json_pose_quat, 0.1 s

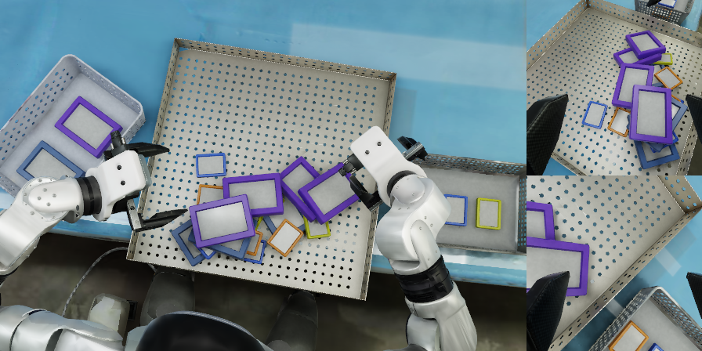R 361 -159 125, 47 27 -84, 77 -59 24, 85. L 238 121 215, 45 -70 -56, -84 -54 0, 85. Camera 135 -35 966, 19 5 -98, 25 -97 0
{"right": {"position": [0.361, -0.159, 0.125], "rotation": [0.007, -0.846, -0.451, -0.284], "gripper": 0.085}, "left": {"position": [0.238, 0.121, 0.215], "rotation": [0.224, 0.774, -0.425, 0.412], "gripper": 0.085}}

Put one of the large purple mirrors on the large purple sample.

{"right": {"position": [0.342, -0.176, 0.120], "rotation": [0.003, -0.842, -0.495, -0.212]}, "left": {"position": [0.230, 0.102, 0.188], "rotation": [0.199, 0.810, -0.444, 0.328]}}
